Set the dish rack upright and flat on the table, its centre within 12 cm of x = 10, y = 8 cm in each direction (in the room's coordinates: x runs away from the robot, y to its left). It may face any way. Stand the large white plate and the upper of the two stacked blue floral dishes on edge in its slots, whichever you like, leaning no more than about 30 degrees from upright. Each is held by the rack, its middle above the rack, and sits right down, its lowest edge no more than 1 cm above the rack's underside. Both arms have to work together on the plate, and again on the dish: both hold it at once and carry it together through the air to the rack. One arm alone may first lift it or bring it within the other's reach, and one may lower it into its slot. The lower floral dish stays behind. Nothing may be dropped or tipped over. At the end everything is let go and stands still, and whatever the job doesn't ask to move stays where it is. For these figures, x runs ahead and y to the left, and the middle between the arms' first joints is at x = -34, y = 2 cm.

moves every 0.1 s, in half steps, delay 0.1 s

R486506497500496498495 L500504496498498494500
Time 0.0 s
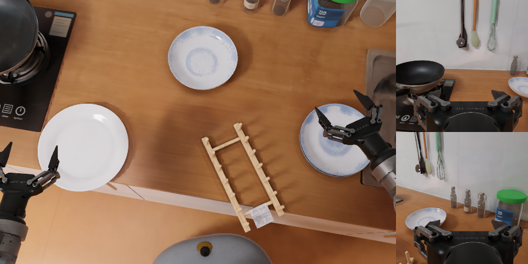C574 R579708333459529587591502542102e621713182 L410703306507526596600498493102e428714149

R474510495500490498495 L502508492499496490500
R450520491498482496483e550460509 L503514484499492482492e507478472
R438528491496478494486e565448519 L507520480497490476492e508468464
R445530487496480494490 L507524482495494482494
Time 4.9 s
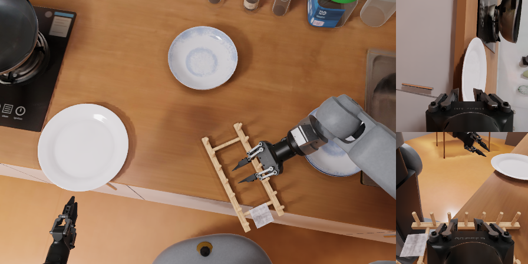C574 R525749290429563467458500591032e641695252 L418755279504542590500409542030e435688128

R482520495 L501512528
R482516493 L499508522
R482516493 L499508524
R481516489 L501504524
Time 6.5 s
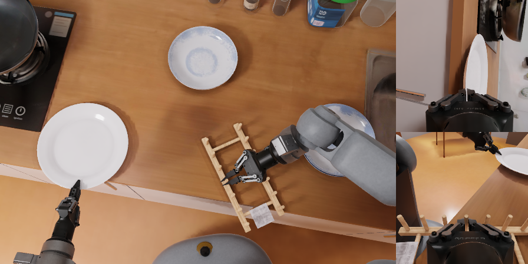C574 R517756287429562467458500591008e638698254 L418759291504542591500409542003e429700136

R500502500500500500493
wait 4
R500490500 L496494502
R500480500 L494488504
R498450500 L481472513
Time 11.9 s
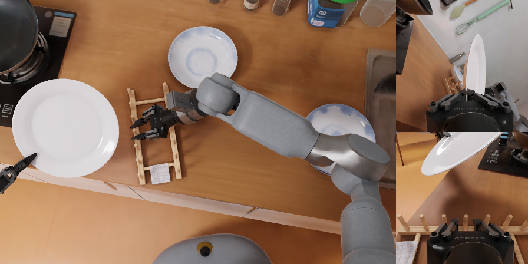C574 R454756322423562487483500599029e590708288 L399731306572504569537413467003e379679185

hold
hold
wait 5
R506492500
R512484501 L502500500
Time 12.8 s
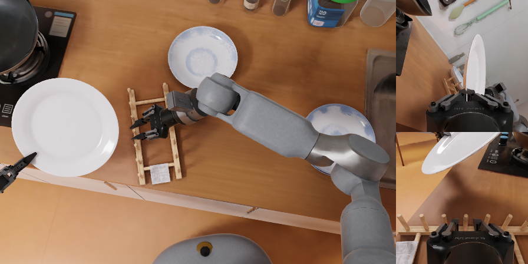C574 R454755322423562487483500599029e592707288 L399731306572504569537413466003e379680185

R526464505498502500500 L504502500
R536448508 L506502500
R537438512492506500500 L508502500
R536436510486510499500 L508504500e496490506
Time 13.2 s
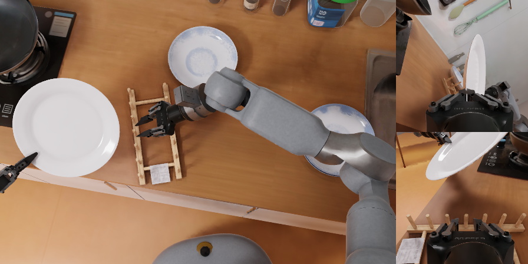C574 R461745323423562486486506599029e597704289 L400731306572504569537413467003e379679185

R528448509488508501500e528470509 L504500502e496488508
R517452511482510501500e519470513 L506502502
R513456515472514499500 L508502504
R503454518468518500500 L508502504
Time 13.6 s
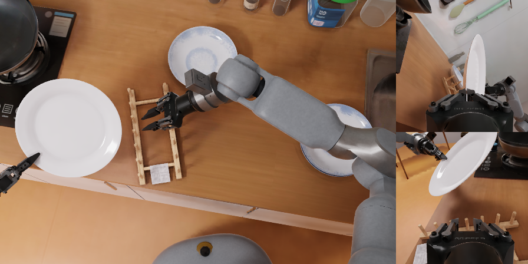C574 R464734324421558481494523597029e601696292 L401732306572504569537413467003e378678185

R497454522468520500500 L508502502
R501468522470518496506e518400543 L508502502
R503470522470518496506 L510504503
R503470522470518496506 L510504503
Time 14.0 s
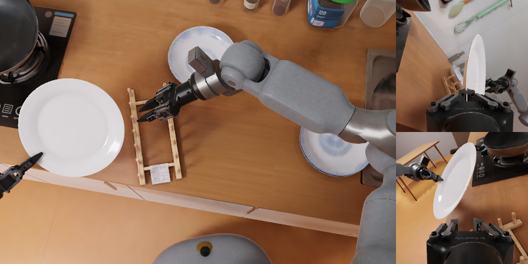C574 R463726327418553479505543590034e603684297 L403732306572504569537413467003e378679185

R501468520468518496500e501420524 L510504503e498494506
R501472520470516496500e499422522 L508504502e496492506
R501478520476514497500 L506502502
R501484516482510497500 L504498502
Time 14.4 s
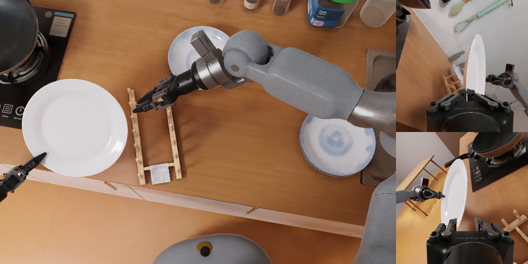C574 R462718331415548477516564575036e603671301 L404733307572504569536413467003e378678185

R494490506486508497500e491466510 L504500502
R488496503488506497500
R484500499490504499500 L502502502
R488502501494504500500
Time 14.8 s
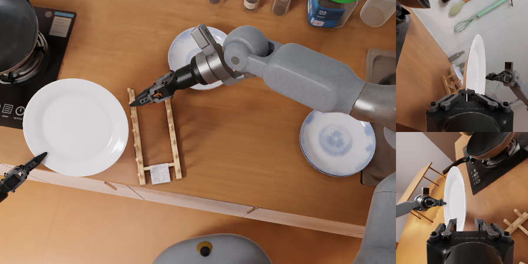C574 R460716331414546477519569570036e602666303 L405733307572504569537413467003e378678185

R490506497e488462509
R486504495e481452513 L502500500
R488512493 L504500500
R492508496 L502500500
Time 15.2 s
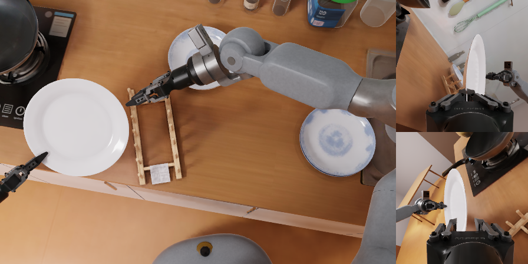C574 R458716331414546477519570569036e600662304 L405733307572504569537413467003e378678185

R496506498e492492504
R498504500e494492504
hold
hold
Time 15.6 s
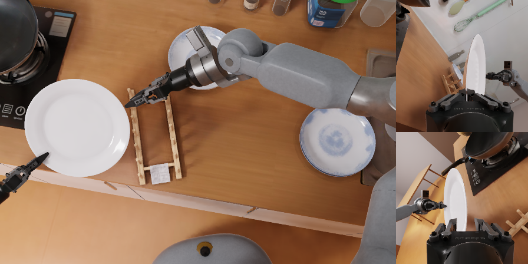C574 R458717331414546478520570569036e599661304 L405733307572504569537413467003e378678185

hold
hold
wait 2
R492504498498500500500
R486508495
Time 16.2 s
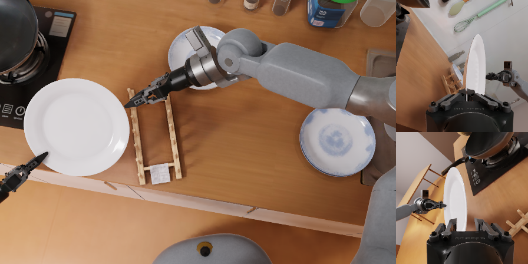C574 R457717331414546477520570568036e598660305 L405733307572504569537413467003e378678185

R476516491e476484509
R473520489498502502500e471478511
R477518489
R482516493
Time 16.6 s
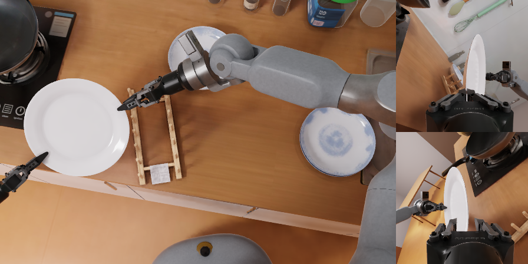C574 R452720329414545477519571567036e594658306 L405733307572504569537413467003e378678185

R484510497
R486510495e480480507
R486508495e478474507
R490510497
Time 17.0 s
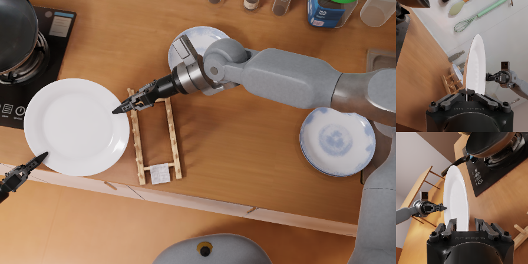C574 R449722328414545477519571567036e590657307 L405733307572504569537413467003e378678185

R490508499
R490508497
R492506496500500500464e488488503
R498504498500500500464e490486501
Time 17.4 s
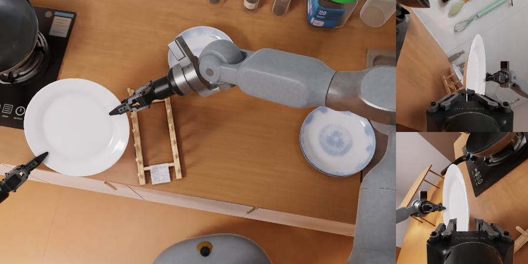C574 R447723328413545477519572567025e588655308 L405733307572504569537413467003e378678185

R502502500500500498475
R500498500500500500495
hold
hold
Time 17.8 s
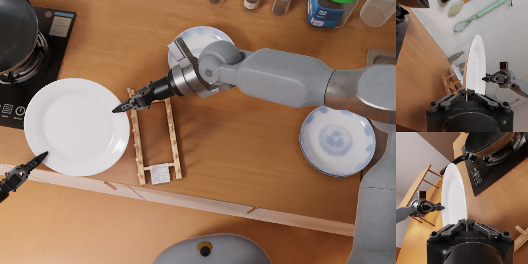C574 R447723328414545478520571568004e588654308 L405733307572503569537413466003e378679186

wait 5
R510492503504500502497 L508496508504502502497
R520486507510502505497 L515490517510504505497
R537476516517506511497 L530476532518506509497
R551470521521508515497 L542468540523506513497
R541476516515506511497 L534476532518504509497
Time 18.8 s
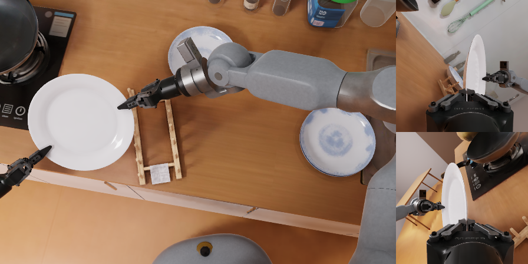C574 R454719331410542486517564575004e595653306 L410728313574501567541421455003e379682188

R539476516515506511497 L532476532518506509497
R547474520521506513497 L538472540521508513497
R543474518517506511497 L536472536519506511497
R545482520519506513497 L540478536521506511497
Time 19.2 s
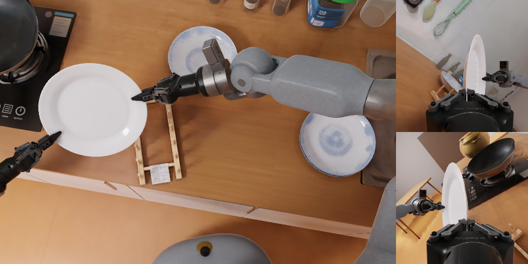C574 R462715335407536494516555582004e606653301 L417722319577498563545431443003e381688192

R553486523523508515497e560526469 L546480544525508513497
R543490518515508513497e547526472 L536486534518506509497
R541492518517508513497 L536488534519506511497
R549494525525508515497 L544486544525506515497
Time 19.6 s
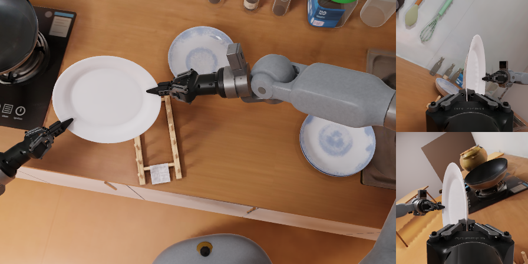C574 R472713340404526505516540590004e616656296 L426718328581495559548448429003e384695199

R543498520517506513497 L536492536518506509497
R539502518515506511497 L534494532516506509497
R541498520519506513497 L536490536519506511497
R543500520517506513497e529532475 L538492536519506511497
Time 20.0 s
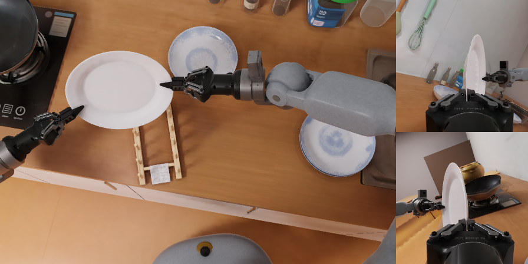C574 R480713344402518512516530594004e621660292 L433716334584494555548460422003e386700205

R533504516513506511497e521532481 L531498530516504509497
R527504513512504509497 L525498523512504507497
R521502511510502507497 L521498519510504505497
R517502511510502507497 L517500517508502504497
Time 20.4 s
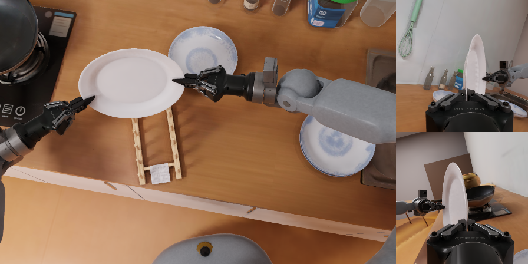C574 R486714346402511516518522596004e624664289 L438715339586494551548471417003e388703212

R514502509508502506497 L513500515508502504497
R512502507506502504497 L511500513506502504497
R512502507506502504497 L511502511506502502497
R512502507506502504497 L513504511506500502497
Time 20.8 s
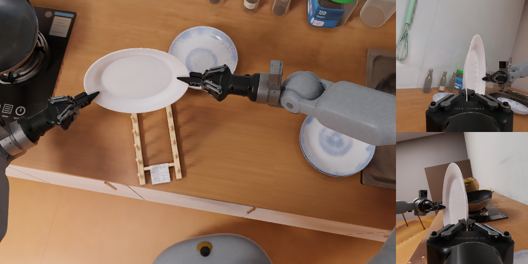C574 R488715348402507517518518597004e625666289 L441715341587494550547476415003e390705215

R514504507506502504497 L513506511504500502497
R510502505 L510502509
R504500502 L504502506
L502502504
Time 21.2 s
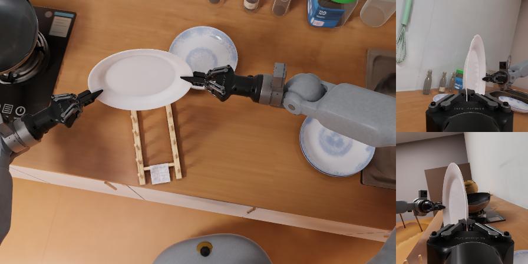C574 R490716349402505518519516597004e625667288 L442715342587494549547478414003e391706217

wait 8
R498504500 L498508500
R498512500 L498514500502500502497
R498528500 L498530498
R496540498502498500497 L498540496502498502497
R498548496 L498548494
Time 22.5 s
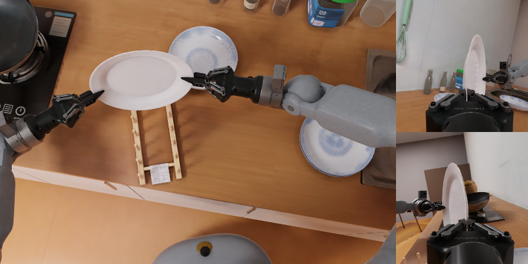C574 R490720349402504518519515597004e624669288 L442719342587493550548481414003e392707217

R498546494e492536498 L498548492
R498532494e498532494 L498534494
R498524496 L498528496
R498522496 L498524496
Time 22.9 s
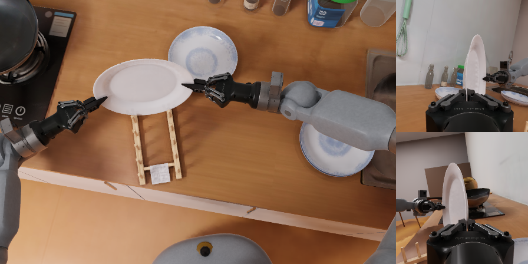C574 R490727348402504518519515597004e623675288 L443727342586494550548480415003e393709218

R498522496 L498524496e498496506
R498516496 L498518496e496492506
R498516496e500522494 L498516496
R498516496e500524492 L496516496
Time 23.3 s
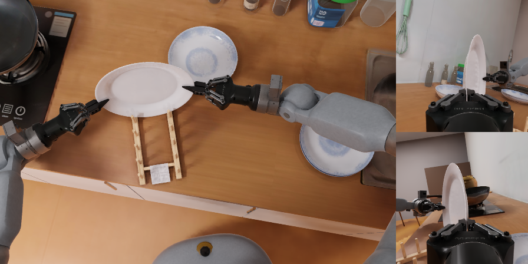C574 R490730348402504518518514597004e622677288 L443730341586494550548480415003e394709218

R498516496 L498518496
R498510496 L498512498
R498508498 L496508498
R498508498 L496508498
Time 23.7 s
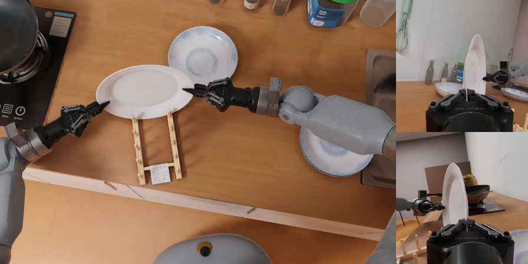C574 R490732347402504518518515597004e622679287 L443732341586494550548480415003e394709219

R498506498 L498506498
Re500510496 L498502498e494490504
Re502510496 Le494490504
hold
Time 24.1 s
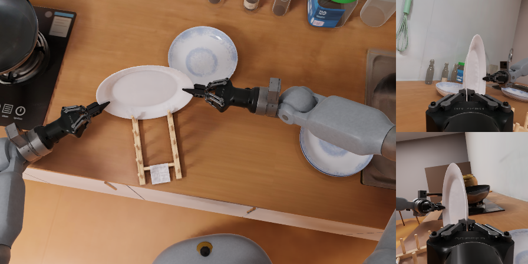C574 R490733348402504518518515597004e622680287 L443732341586494550548480415003e394709219

hold
hold
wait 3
R500502498500500500537 L498502498500502500537
R500502498500500500537 L498502500500502500537
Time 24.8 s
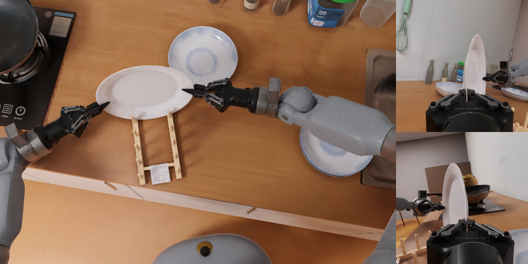C574 R490732347402504517517515597010e622681287 L442733341586494550548480415009e393708219

R502504504500502500529 L502500500500500500530
R502506506500502498511 L506502498500500500511
R502508506 L506502496
R504508506 L502502496
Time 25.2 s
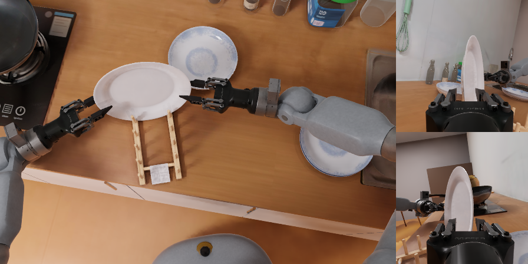C574 R489732346401503517517514597040e622681287 L442732341586494550548481415039e393708219

R504506506 L502502496
R504506506 L502502496
R508506504 L492502492
R514506505 L483504487
R528502503 L463504476
R536500502 L452506465498500498500
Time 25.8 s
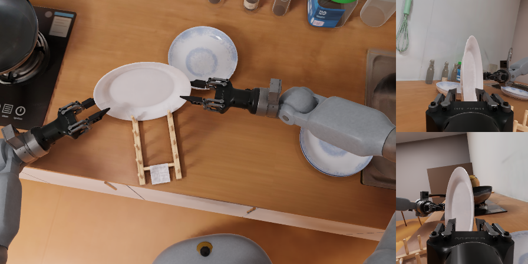C574 R492731346401503516517514598040e625680285 L438733337587494550548481414039e391706215

R548496500 L466502452488500499500
R552494499498504498500e536498466 L491498441480500499500
R556496499494504498500e538500460 L523488433476502499500
R554498497492504498500 L542486432472502499500
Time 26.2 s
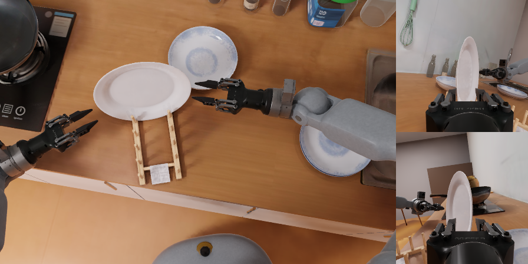C574 R502729344401504517517516597040e630678280 L435733327585501552549468419039e385699206

R546500498494506498500 L545484440476504499500
R548500496492506498500 L545484440478504499500
R552498493490506497500 L545486436474504499500
R552500495490506495500 L543488438476504499500
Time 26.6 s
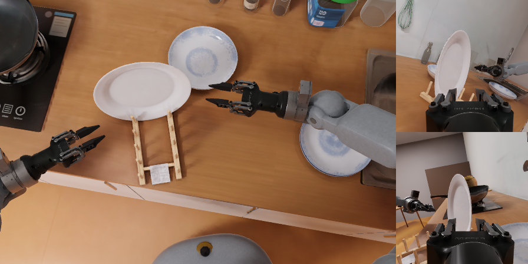C574 R511727342402506519520521596040e637675273 L442730316586510551549454426039e379685196

R554500493488506495500 L549486442476504499500
R561500491486506495500 L555490443472502499500
R554502493488506495500 L549490452478502499500
R550502495490508495500e526490457 L560496467480504497500
